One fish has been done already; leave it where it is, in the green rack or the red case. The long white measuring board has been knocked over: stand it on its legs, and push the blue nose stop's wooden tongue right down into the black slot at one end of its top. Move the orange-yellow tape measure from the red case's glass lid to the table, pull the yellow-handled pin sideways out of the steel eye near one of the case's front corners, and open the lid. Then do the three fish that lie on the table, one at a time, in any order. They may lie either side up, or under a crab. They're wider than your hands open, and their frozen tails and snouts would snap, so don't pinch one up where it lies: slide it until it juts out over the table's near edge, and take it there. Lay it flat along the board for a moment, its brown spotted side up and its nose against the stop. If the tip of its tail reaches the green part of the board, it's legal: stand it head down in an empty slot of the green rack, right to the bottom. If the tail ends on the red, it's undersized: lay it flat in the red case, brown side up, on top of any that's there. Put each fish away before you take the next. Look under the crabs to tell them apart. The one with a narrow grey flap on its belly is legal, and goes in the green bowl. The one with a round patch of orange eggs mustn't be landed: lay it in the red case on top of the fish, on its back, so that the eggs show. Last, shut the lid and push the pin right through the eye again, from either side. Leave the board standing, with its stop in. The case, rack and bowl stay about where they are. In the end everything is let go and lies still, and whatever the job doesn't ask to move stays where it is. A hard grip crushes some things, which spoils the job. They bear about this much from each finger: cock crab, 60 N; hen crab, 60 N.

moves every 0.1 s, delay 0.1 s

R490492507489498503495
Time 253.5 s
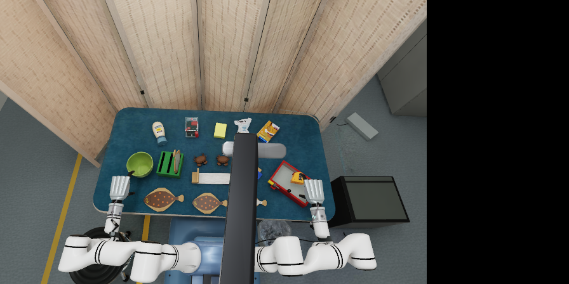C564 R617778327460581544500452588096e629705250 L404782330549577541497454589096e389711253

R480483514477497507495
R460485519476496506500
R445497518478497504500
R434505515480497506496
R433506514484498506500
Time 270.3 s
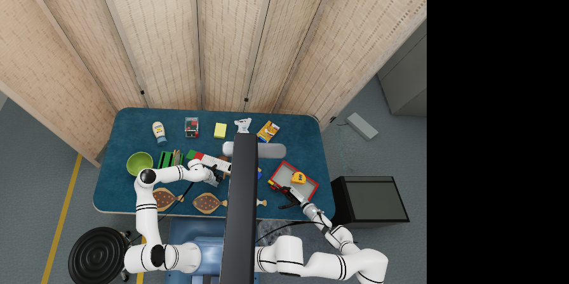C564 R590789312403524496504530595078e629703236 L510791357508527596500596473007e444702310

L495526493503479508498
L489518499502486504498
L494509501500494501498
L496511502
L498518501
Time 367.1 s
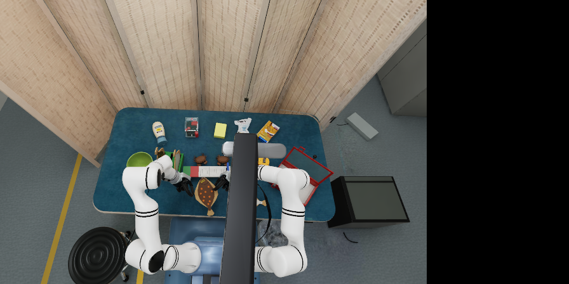C564 R506781321410528467509587549005e569677302 L477784317576529442505587549023e450670301

R501506484504509505500 L466497503509497498500
R499502499506514506500 L477498499507499498500
R502503497509518508500 L460498503509495498500
R500507506506529513500e438528486 L458499497518498495500
R503509503502519508500e476523500 L460501499516494498500
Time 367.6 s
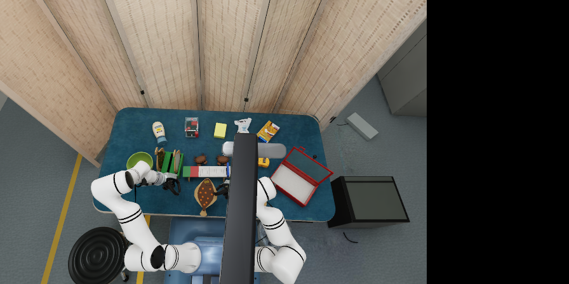C564 R506782318401516500514583554005e539668291 L459783318577535447509577564023e428668293

R501510503498520509500 L475500496513494496500
R497505504499514508500 L474499498516497497500
R498510503495517509500 L475504493515495496500
R498506506496514507500 L473502496518496498500
R496509506494518509500 L465504493527496497500
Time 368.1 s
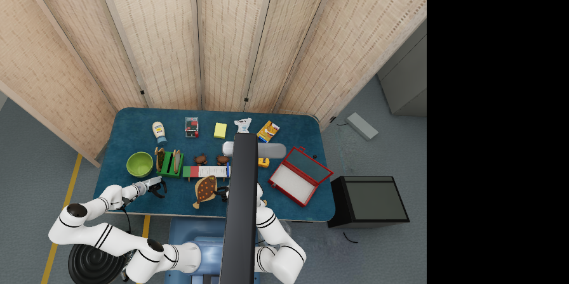C564 R507786321406501534518588545005e533679294 L443785316581545463510551585023e398681262

R495510515490528513500 L456511488531495496500
R495514516487531514500 L451517481532494495500e503580393
R495515520486531513500 L464512486519494497500e510547438
R495516523486531512500 L489504494505497499500
R495518531487531512500e517513514 L503496503
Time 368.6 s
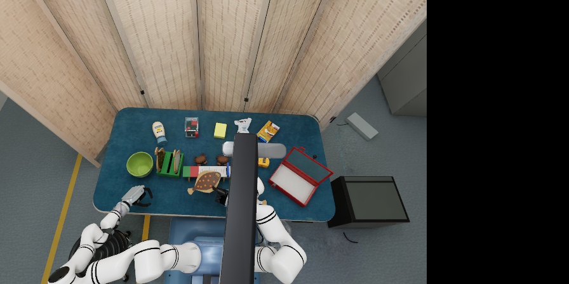C564 R505792330435494576513597519005e536685298 L427790310585550485507518598023e391704228

R495520537487531512500e518516514
R498517536490525510500
R498513531495515507500 Le498495506
R500508517498507503500 Le498495506
R500503505
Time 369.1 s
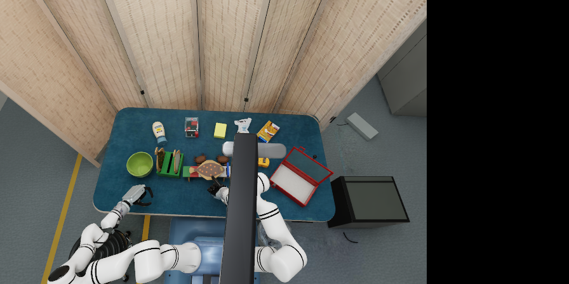C564 R505800346473500596500600500005e542691303 L428789311585550485508517598023e391704229

R500502499
hold
hold
hold
hold
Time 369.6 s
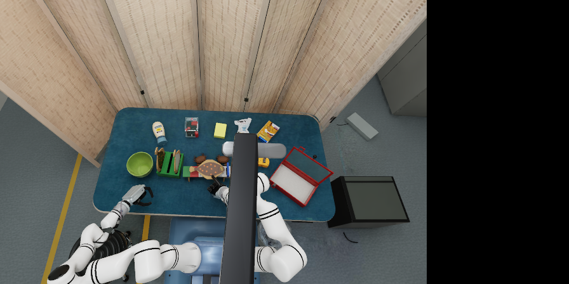C564 R505800346473500596500600500005e542692303 L427790311585550485508517598023e391703229

R501506500
R503510499
R503508499
R502507500
R502507501
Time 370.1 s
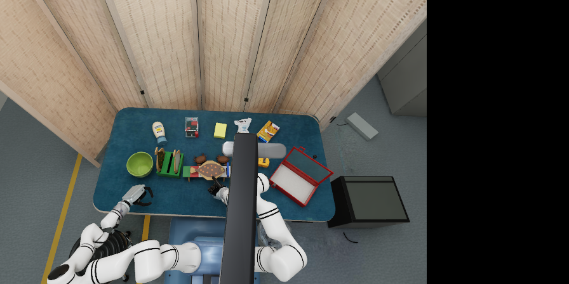C564 R505804346473501596500600499005e542695304 L427790311585550485508517598023e391703230

R502507500
R501506500
R503504501
R506503501
R506501501
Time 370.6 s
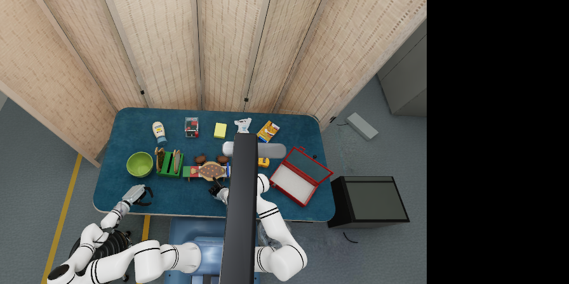C564 R507806346473501596500600499005e543698304 L427790311585550485508517598023e391703230

R504500500500499500522
R501499500500499500522
R501500500500500500510
R500500500
hold
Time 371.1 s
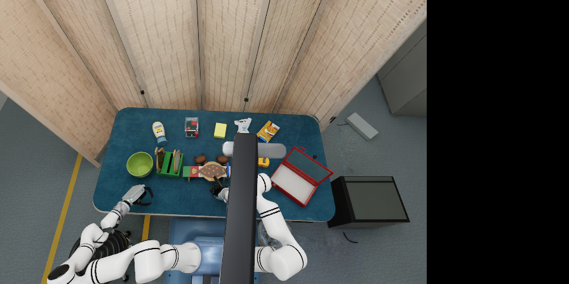C564 R508807346473501596500600499016e545698305 L427790311585550485508517598023e391703230

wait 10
R500500500500500500481
R500500500500500500481
hold
hold
hold
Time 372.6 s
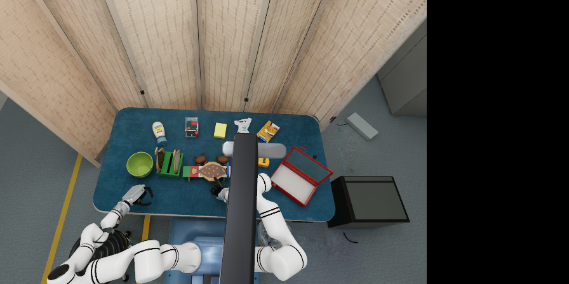C564 R508807346473501596500600499005e545696305 L427790311585550485508517598023e391703230

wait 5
R497487499
R493475499
R505468499499501501500
R520468498498503501500
R533467497497504501500
R536465497496505502500
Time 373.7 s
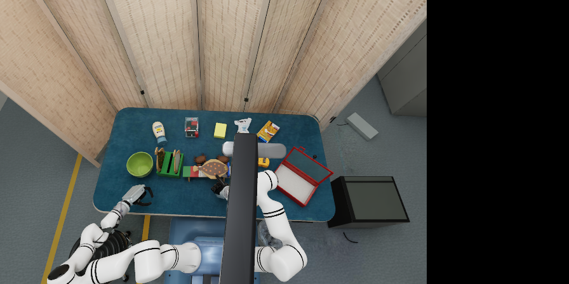C564 R513792344475502597499600497005e552683303 L427790311585550485508517598023e391703230

R542464496495506503500
R545462495494507504500
R551463493492509506500
R553463493491511507500
R558468492490512508500
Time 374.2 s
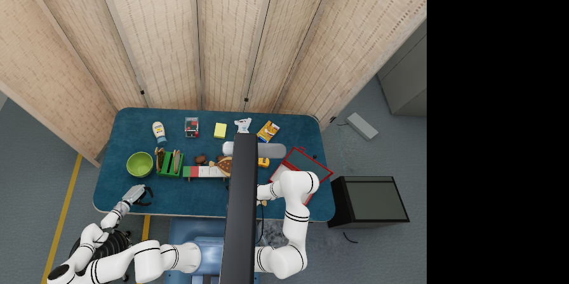C564 R534775341486512598491599487005e575666296 L427790311585550485508517598023e391703230

R559472491489513509500
R563481489487514508500
R563486489486513507500
R565497490485513505500
R565505490485513503500
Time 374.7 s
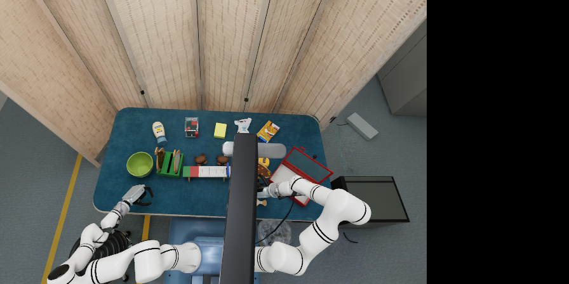C564 R567765334506535593471590468005e601659277 L427790311585550485508517598023e391703230

R563516490485511498500
R560523490486508494500
R556530493487505491500
R555535495488505488500
R552538500490504487500
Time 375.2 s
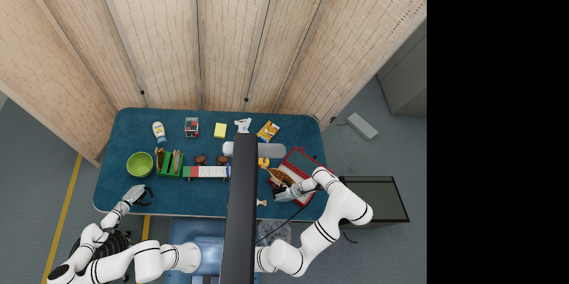C564 R598777330525554580474584452006e604666280 L427790311585550485508517598023e391703230

R550539503492502487500
R544535506494501490500
R539530507495501493500
R527521507496501497500
R518514505497501499500
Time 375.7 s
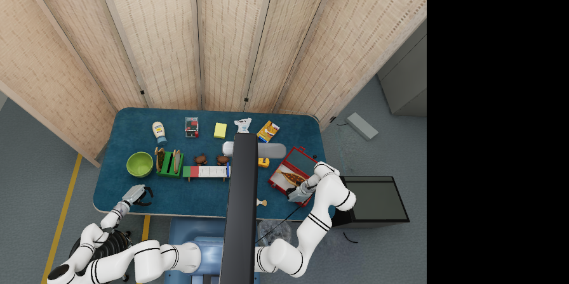C564 R617791333535557575485582444006e604678290 L427790311585550485508517598024e391703230

R508507501
R502503499
hold
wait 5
R500511504
R501522508500500499500
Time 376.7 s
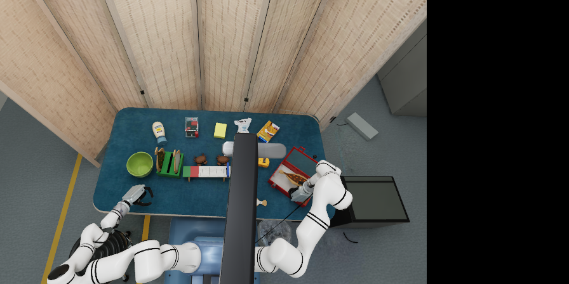C564 R621795334535558573485581443006e605684292 L427790311585550485508517598024e391703230

R501526508
R501525508
R501517506
R500511503
R501502501507499501514
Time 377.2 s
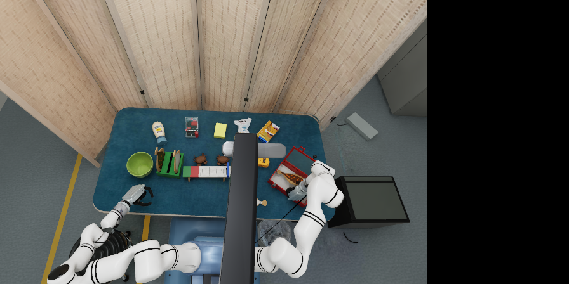C564 R621805337536558573486581443006e606693294 L427790311585550485508517598024e391703230

R501495500513497502512
R502494497515493502509
R501496496516490501508
R502499494512488502512
R502499495508485503510
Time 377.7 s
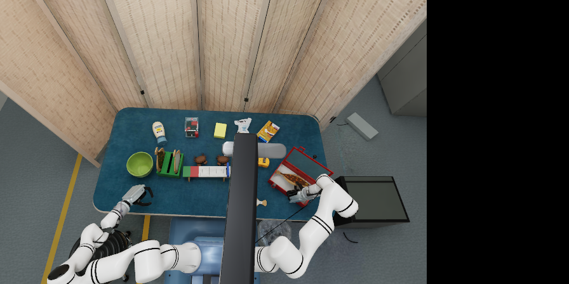C564 R620804336521541589491591460013e613690287 L427790311585550485508517598024e391703230

R502502496503485500513
R501507494500487496511
R497510495493488495506
R498511497486489494500
R496510501484491493500
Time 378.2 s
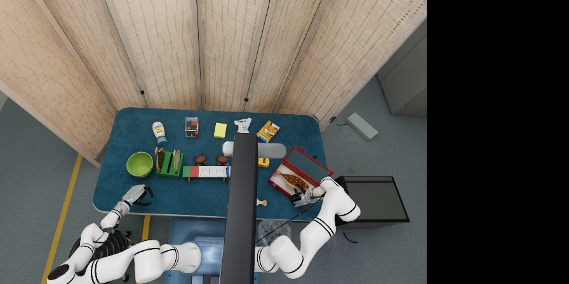C564 R620807333501543590503590457025e614694286 L427790311585550485508517598024e391703230

R496510501484493492500
R495508499489489490500
R495506499494484488500
R496506499493485488500
R496507500491487488500
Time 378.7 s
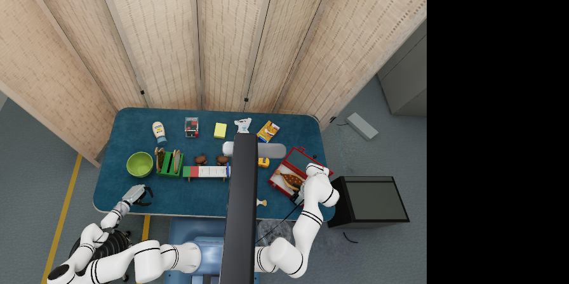C564 R619811333493563578530576442025e601699298 L427790311585550485508517598024e391703230

R496505497492489492500
R496502494493491496500
R499500494495495497500
R499499495496495498500
R499499494496494498500
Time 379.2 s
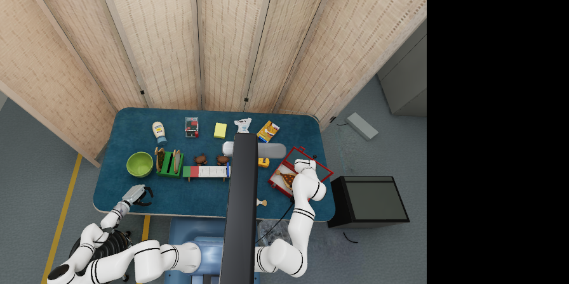C564 R617813331488572569544566439026e594701302 L427790311585550485508517598024e391703230

R499499494496495498500
R499499496497497499500
R500500498
hold
hold
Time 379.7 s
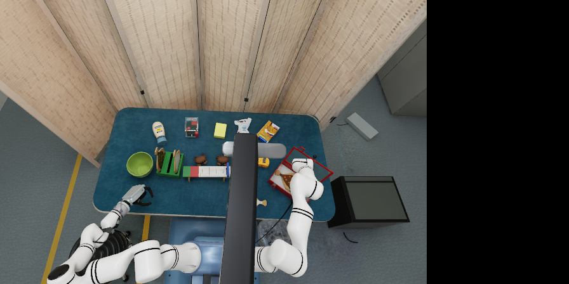C564 R616812330486574565548563439026e593700303 L427790311585550485508517598024e391703230

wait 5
R500485500
R500471500
R498468500502492504500
R494474497503483508500
R491479497505476510500
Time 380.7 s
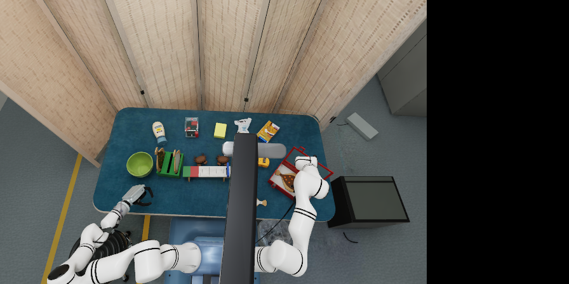C564 R615802329473573563552566446026e595691300 L427790311585550485508517598024e391703230

R488482498506472511500
R487485497505470512500
R486487497505468512500
R485490499506467511500
R484491499506467511500
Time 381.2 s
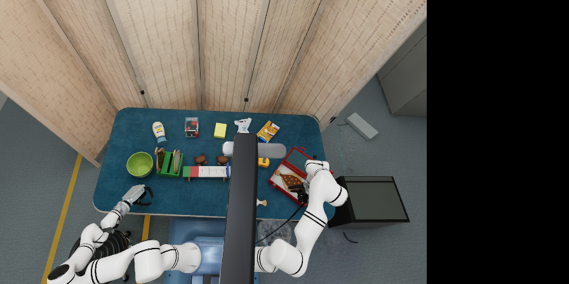C564 R608795327430559541558580483026e602683294 L427790311585550485508517598024e391703230

R482493498506467510500
R482494499507468509500
R479495499509467509500
R477497498509467509500
R475499498511468508508
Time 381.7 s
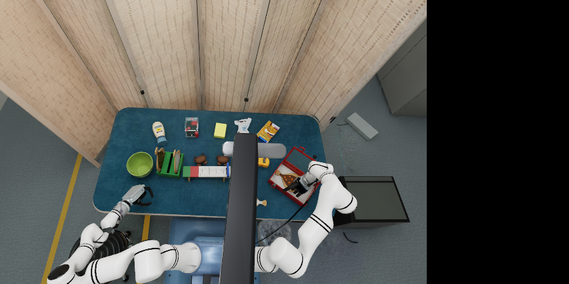C564 R597792324410542486536588530026e609683288 L427790311585550485508517598024e391703230

R473500498513468508508
R470502497515468507510
R468503498518470505508
R464507498522472503511
R461510498525474501509e508499490
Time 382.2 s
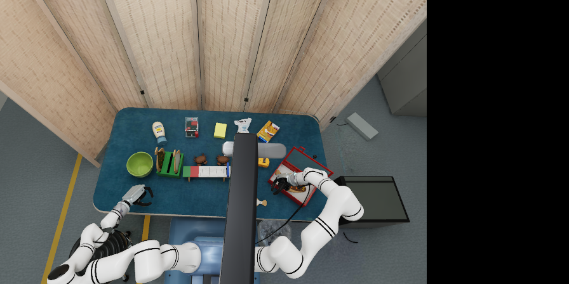C564 R582794323427546449500574567037e612684285 L427790311585550485508517598024e391703230

R461517499526479498513
R472512500519488498511
R471513499519488497507
R480511501515492497500
R475524503517494495508e471532530
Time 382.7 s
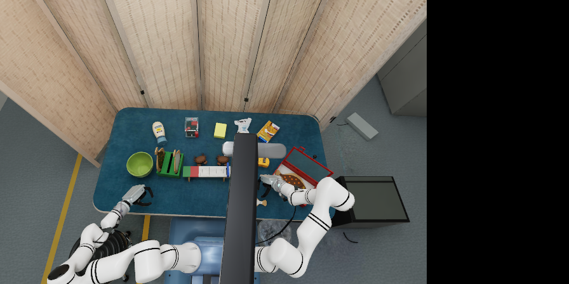C564 R567801323444568452483547587048e603686293 L427790311585550485508517598024e391703230

R471540510524493491508
R471539505517495495506
R482532503508497498500
R495516506504499498500
R499505502
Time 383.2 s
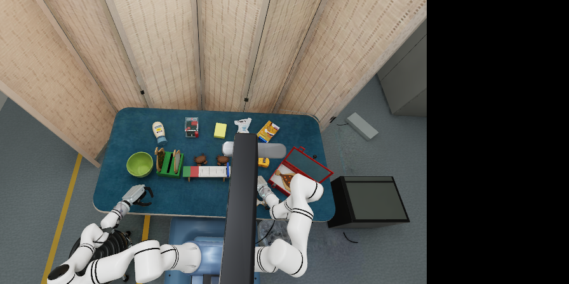C564 R558816327456583466479527594053e593704303 L427790311585550485508517598024e391703230

hold
hold
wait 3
R500503501
R500506501
R500504500
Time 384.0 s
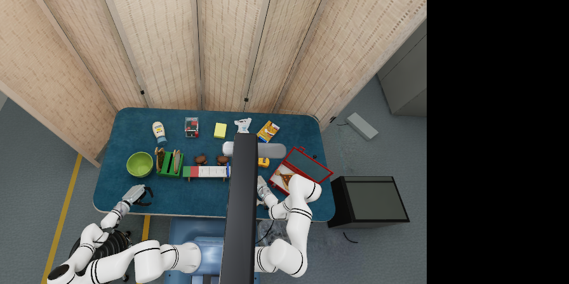C564 R558817328456584467479526594053e592706303 L427790311585550485508517598024e391703230

R500502499
R499502499
R499502499
hold
R500501500
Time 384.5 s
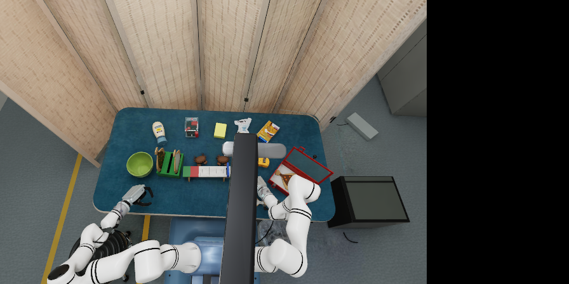C564 R558819328456584467479526594053e592707303 L427790311585550485508517598024e391703230

R500502500
hold
R500502500
hold
R500500500
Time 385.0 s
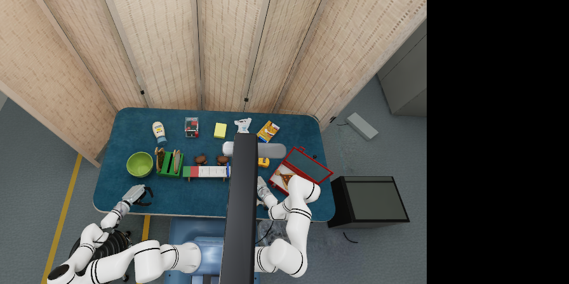C564 R558819328456584467479526594053e593708303 L427790311585550485508517598024e391703230

hold
R500499500
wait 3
R500500494
R499500490
R499500483
R499500478
R500501476
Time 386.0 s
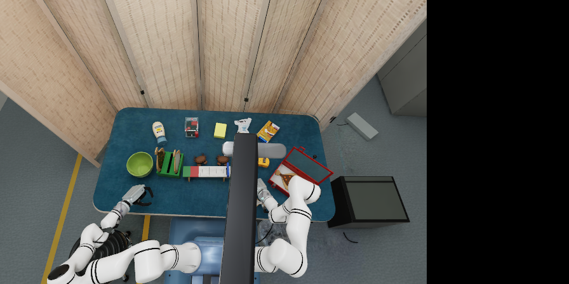C564 R558819324456584468479526594053e593709302 L427790311585550485508517598024e391703230

R499501476
R499500478
R499500481
R499500485
R499500491
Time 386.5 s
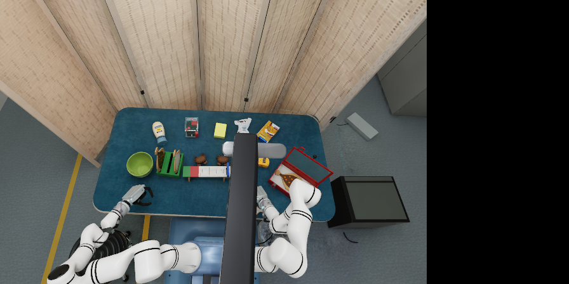C564 R558819313456584467479526594053e595714300 L427790311585550485508517598024e391703230

R499500492
R500500492
R499500491
R499500492
R499500491
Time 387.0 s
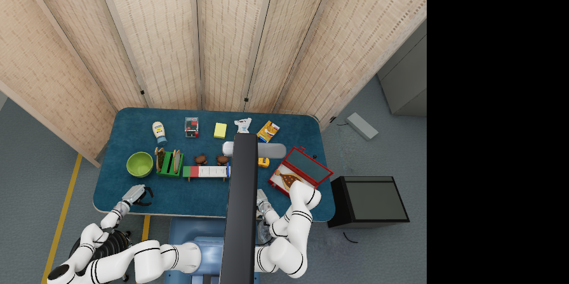C564 R557819309456584467479526594053e596717300 L427790311585550485508517598024e391703230

R500500491
R500500495
hold
hold
hold
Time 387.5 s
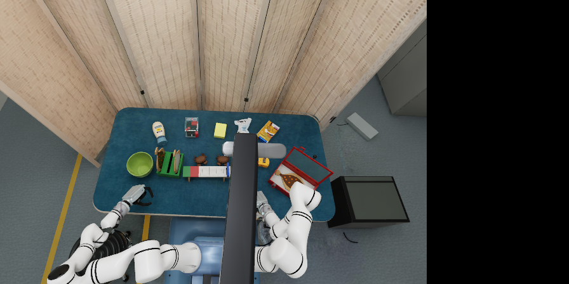C564 R558819307456584467479526594053e597716299 L427790311585550485508517598024e391703230

R500489501499501501500
R500478503499502502500
R505477499493509510500
R509481493487517518500
R516486486484522519500
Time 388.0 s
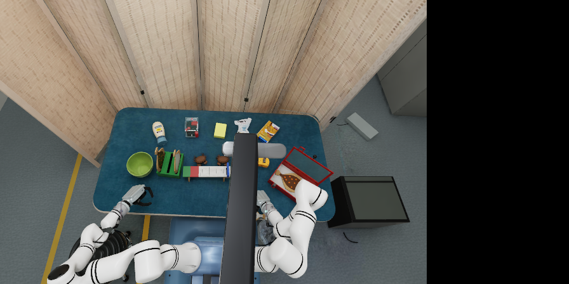C564 R558811306438571467487533594053e603709296 L427790311585550485508517598024e391703230

R516488482484525519500
R514490480484526518495
R512491479484527517495
R511494479485528517493
R510496478485528517494
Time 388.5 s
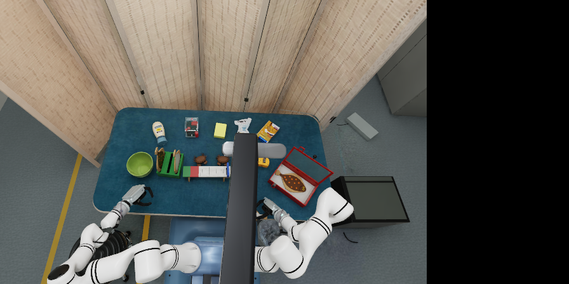C564 R564805296407536492516559579052e617702283 L427790311585550485508517598024e391703230

R509498478485528517493
R509500479485527517495
R508503480484527518493
R508505481483526518495
R506509482482525517494
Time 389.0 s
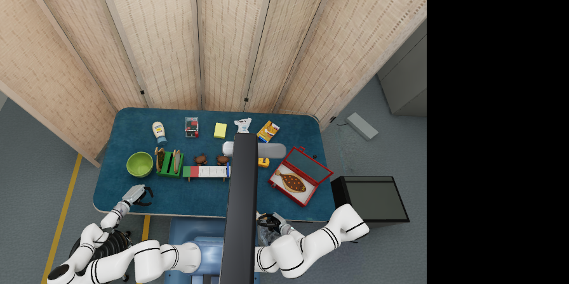C564 R567805286407505537523585547039e625703269 L427790311585550485508517598024e391703230

R505512483481524517495
R500518487480523518500
R498525489479522517500
R493535499483517513500e500530487
R489543506486513510500e496539493
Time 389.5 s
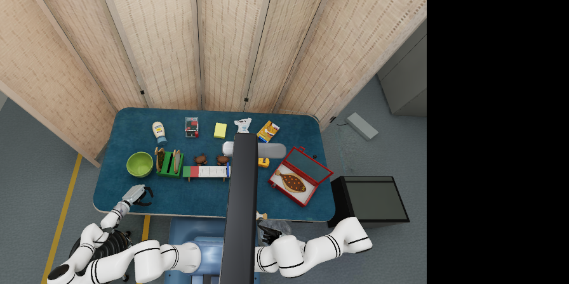C564 R567816281432499574505600506034e627710261 L427790311585550485508517598024e391703230

R492526507493507506500
R496508500
hold
hold
hold
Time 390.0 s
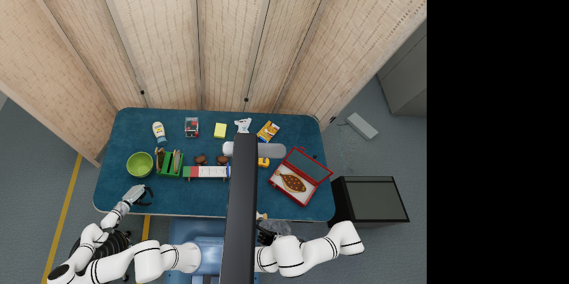C564 R565822283437500578500600500033e626718260 L427790311585550485508517598024e391703230

R495501506
R490501511
R487499513
R492499508
R494499506
R494500506
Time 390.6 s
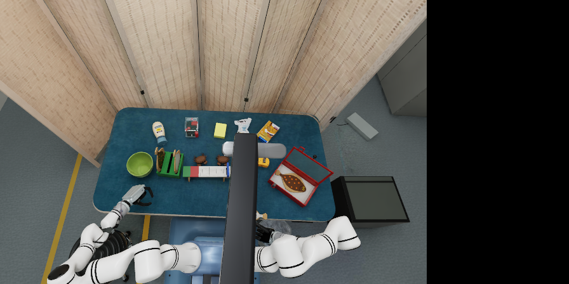C564 R561823287437500578500600500033e625719264 L427790311585550485508517598025e391703230

R493499507
R494499506
R494499505
R494500505
R495500504
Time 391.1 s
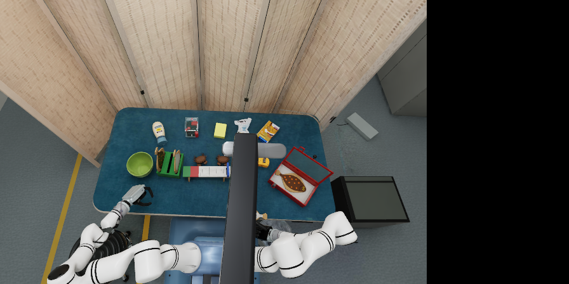C564 R559823290437500578500600500033e623719268 L427790311585550485508517598025e391703230

R497499503500500500470
R499499501500500500470
hold
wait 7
R500486500499501499500 L520496506510506495500
R501472499 L540493512519512490500
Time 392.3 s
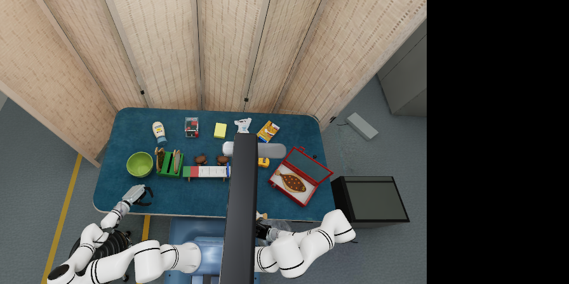C564 R558821291437501578500600499005e620714273 L430789312585550485511511599025e392708232

R504462502487508496500 L552488516524517483500
R507459504475515493500 L552485517525520481500
R502457509471517490500 L555482518524520481500
R500459511471516488500 L558480520523519480500e518551558
R495458517473517487500 L559479521520515483500e522542554
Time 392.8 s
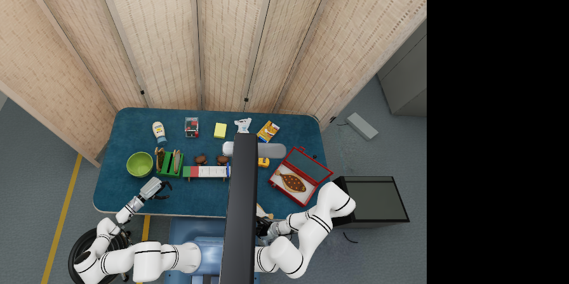C564 R561804293459536584506593463005e607688289 L454782319592531474536468588025e396731241

R492457521474519486500 L558478521517510485500
R486454529477520486500 L557477521513503490500
R482451535481521486500 L557477522511498493500
R476453539487519490500 L557475521508493497500
R471456541493518494500 L557476521506489500500e517518491
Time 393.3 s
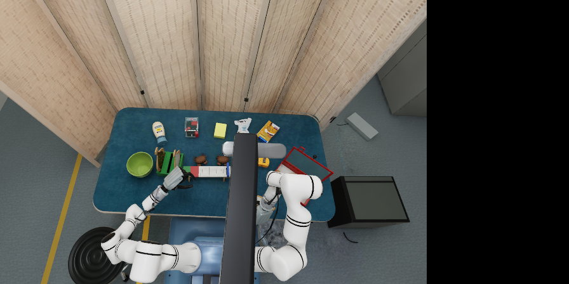C564 R557781306506574566500567425005e569660292 L484772330594522473534440572025e408748256

R467462542498516497500 L556477519504487502500e524522484
R462466542500513499500e473504500 L558479518501486504500
R459473540501510499500e473512506 L553481515500488503500
R457478539501508499500 L547484513500492500500
R461485531500505500500 L526493508500496500500e524511502
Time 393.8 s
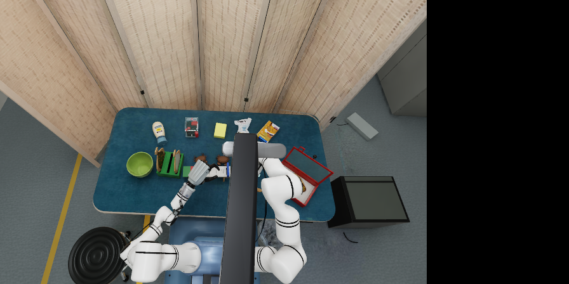C564 R538763330530576558481564426005e555662293 L515762339595530498522436574025e424760248

R466491524499502500500 L508496502
R482497511
R493500503
hold
hold
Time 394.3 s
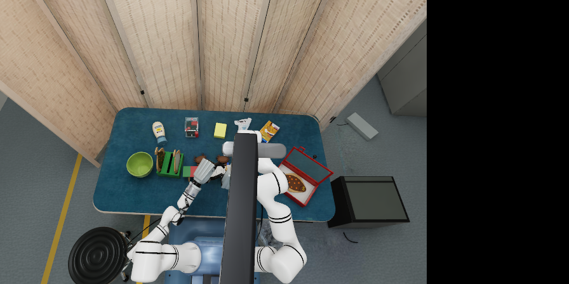C564 R530761336531576557479564426005e550669297 L517761340596529499521436574025e429762249

hold
L507501499
L513503499
L514504499
L510503500
L507502500
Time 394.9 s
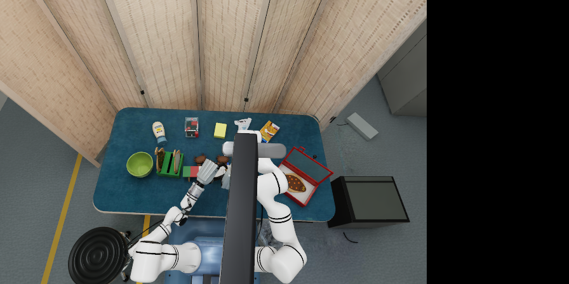C564 R530761336531576557479564426005e550669297 L521762339595530499521436574025e429762251

L507502500
L508503500
L508503500
L508503500
L505502500
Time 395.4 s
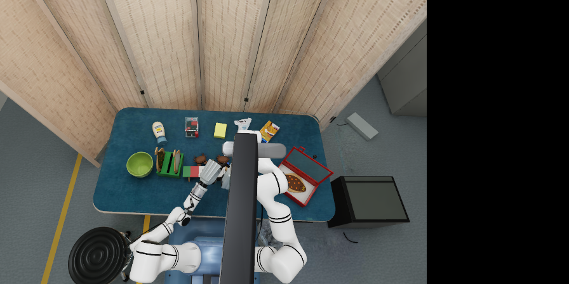C564 R530761336531576557479564426005e550669297 L524763339596530499521436574025e430762255

L502501500499500500472
L500501501499500500472e498499504
Le498499504
hold
hold
